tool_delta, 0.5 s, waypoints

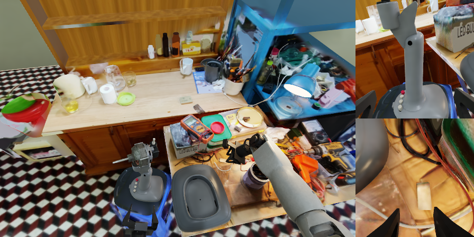R 272 859 427, -45 89 10, 29 4 96, 40. L -145 803 171, 0 11 99, 97 22 -3, 89. Base. Camera 929, 0 78 63, 100 0 0

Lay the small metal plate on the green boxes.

R488503524504502494512 L500500500500500500500 B500500500
